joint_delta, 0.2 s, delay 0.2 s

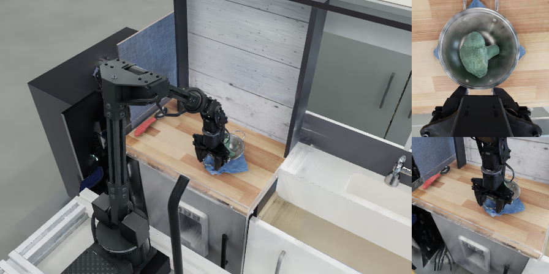R joints -1 9 33 1 46 0, 279 -6 39, 1 0 -100, -6 -100 0, 37. Camera -265 -367 708, 61 42 -67, 57 -82 0

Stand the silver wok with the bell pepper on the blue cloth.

R504501501502500497463
